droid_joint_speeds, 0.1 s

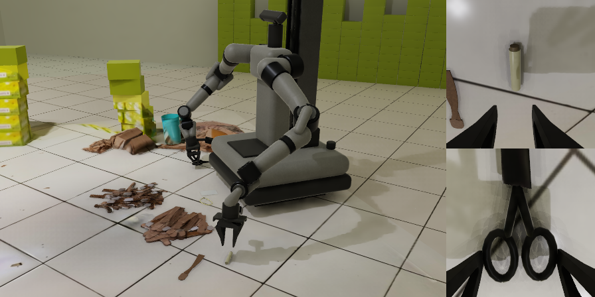R joints -3 68 -32 -93 -77 -55 -33, 221 -354 31, -21 8 -98, 29 96 1, 70. L joints 2 63 -7 -86 -63 -32 -49, 372 477 68, 13 16 -98, -81 59 -1, 33. Camera 848 1689 876, -33 -88 -34, -94 35 0

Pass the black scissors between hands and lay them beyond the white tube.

[-0.13, 0.43, -0.15, -0.41, 0.43, 0.10, -0.13, 0.38, 0.00, 0.00, 0.00, 0.00, 0.00, 0.00, 0.00, 0.62]
